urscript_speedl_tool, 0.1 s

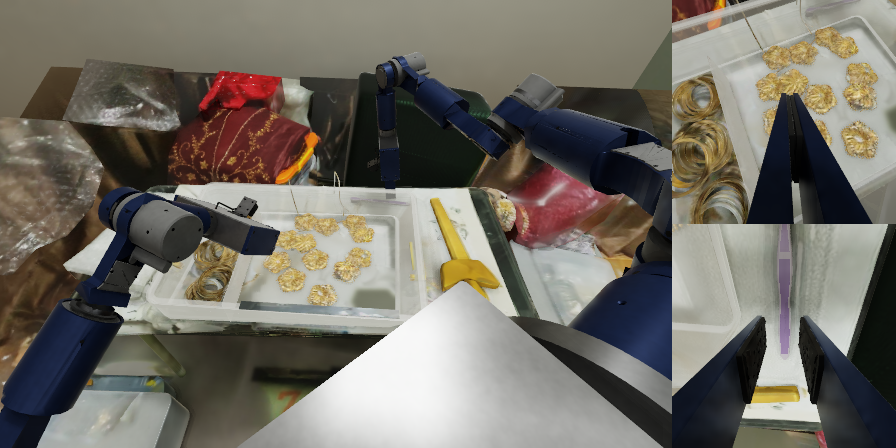R 147 566 683, 15 99 -6, 7 5 100, 24. L -144 470 439, 29 75 59, 89 1 -46, 0. Base. Head -35 46. Camera 619, 0 71 70, 100 1 0

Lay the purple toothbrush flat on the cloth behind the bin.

speedl(in_tool([-0.004, -0.004, -0.055, 0.00, 0.00, 0.00]), a=5) # right
rq_move(185) # right
speedl(in_tool([0.000, 0.000, 0.000, 0.00, 0.00, 0.00]), a=5) # left
rq_move(255) # left
set_base([0.000, 0.000, 0.00])
set_head([0.00, 0.00])
